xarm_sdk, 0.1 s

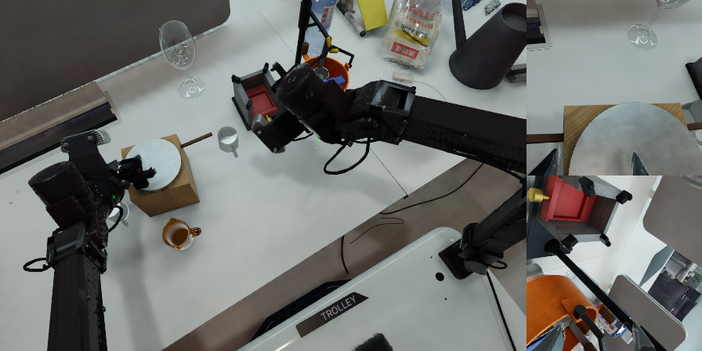R 422 -112 240, 77 -14 -62, 62 36 69, 36. L 483 229 164, 70 -41 -58, -34 -91 23, 43. Camera 117 126 771, 32 -18 -93, -48 -87 1
right.set_servo_cartesian([422.0, -111.9, 240.2, 131.9, 21.7, 97.9])
right.set_gripper_position(358)
left.set_servo_cartesian([482.6, 229.3, 164.0, 158.5, -51.2, -3.5])
left.set_gripper_position(426)

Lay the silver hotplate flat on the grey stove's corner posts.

right.set_servo_cartesian([422.8, -65.8, 222.5, 125.6, 7.6, 108.8])
right.set_gripper_position(361)
left.set_servo_cartesian([483.8, 226.4, 169.1, 158.3, -52.0, -4.5])
left.set_gripper_position(436)
